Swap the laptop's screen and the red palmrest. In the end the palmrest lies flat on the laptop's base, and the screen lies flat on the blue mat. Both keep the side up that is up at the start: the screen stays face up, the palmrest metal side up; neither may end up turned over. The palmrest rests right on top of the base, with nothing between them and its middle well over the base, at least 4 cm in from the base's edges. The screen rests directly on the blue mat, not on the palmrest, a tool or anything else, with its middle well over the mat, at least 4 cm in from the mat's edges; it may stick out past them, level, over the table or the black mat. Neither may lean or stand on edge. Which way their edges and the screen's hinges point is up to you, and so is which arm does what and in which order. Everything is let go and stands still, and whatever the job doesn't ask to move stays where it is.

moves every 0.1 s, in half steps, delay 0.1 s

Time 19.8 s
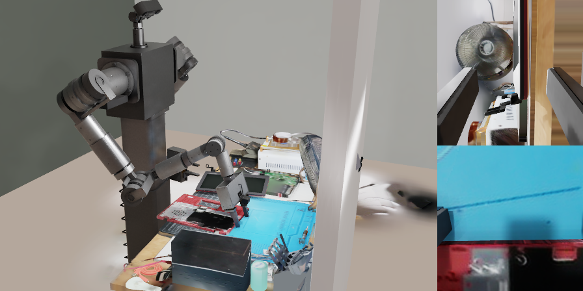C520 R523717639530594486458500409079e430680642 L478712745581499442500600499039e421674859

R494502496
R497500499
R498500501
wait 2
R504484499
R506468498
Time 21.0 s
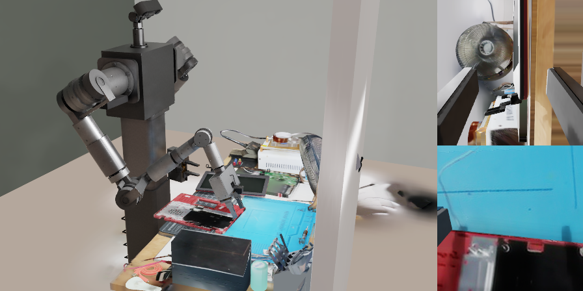C520 R519707639543588480472492404079e422684634 L478712745581499442500600499039e421674859

R447494483467462473500
R443494482467462473500
R442492480467462473500
R436492480465460474500
R435490479465460474500
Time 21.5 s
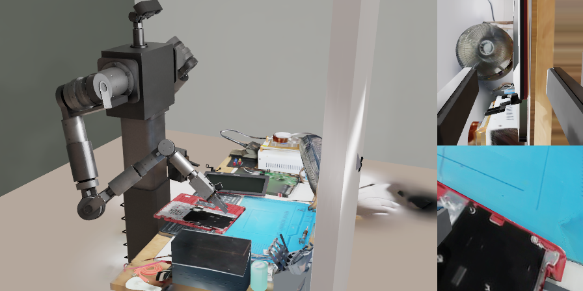C520 R507703636573565479502467406079e391688613 L478712745581499442500600499039e421674859

R429492479465462474500e358452398
R427490479465462474500e356436405
R419494482466462476495
R417494481466460476495
R410500485466460476473
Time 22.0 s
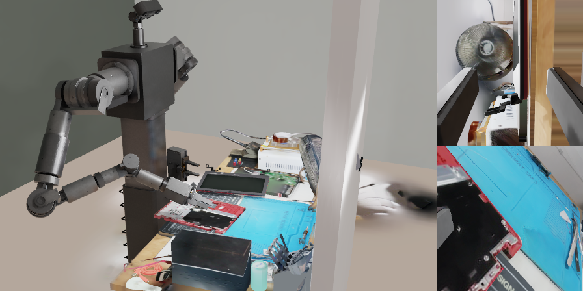C520 R491697633593537494520437425077e358674589 L478712745581499442500600499039e421674859

R407502484466462476474e367400477
R402512492467462478490e354416543
R396520494467462478500
R386532509462458475500e484416421
R374532528457446469500e525416381
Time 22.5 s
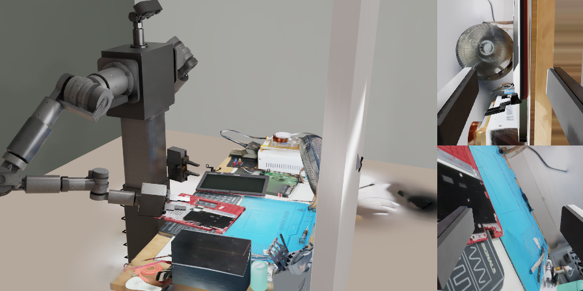C520 R472696630598517514521416451051e332654583 L478712745581499442500600499039e421674859

R358540548452434462500e540432390
R348550563452430460500e538456421
R352574572455430463500e534490458
R373590566461442469500e531520491
R430570536474468482500
